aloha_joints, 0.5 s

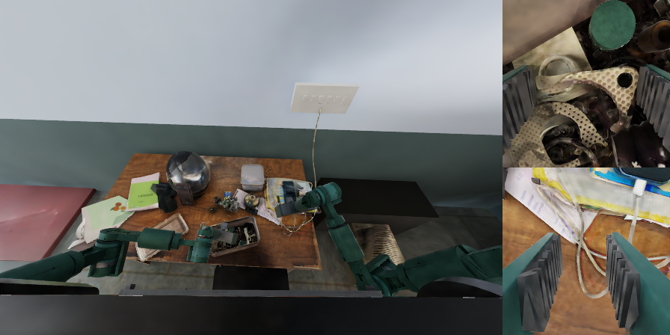R joints -91 100 80 -109 -13 94 9, 372 -174 158, 26 5 -96, 21 -98 0, 28. L joints 60 85 -4 -79 -17 73 -83, 295 127 44, 24 -10 -97, -24 -97 4, 65. Torso joints 33. Base. Camera 61 -1 904, 61 0 -79, 0 -100 0
[1.043, 1.480, -0.078, -1.373, -0.290, 1.269, -1.450, 0.81, -1.590, 1.752, 1.393, -1.903, -0.223, 1.640, 0.163, 0.34, 0.033, 0.000, 0.000, 0.000]

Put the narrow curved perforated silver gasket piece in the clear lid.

[1.006, 1.451, -0.141, -1.606, -0.326, 1.486, -1.451, 0.67, -1.590, 1.752, 1.393, -1.903, -0.223, 1.640, 0.163, 0.34, 0.033, 0.000, 0.000, 0.000]
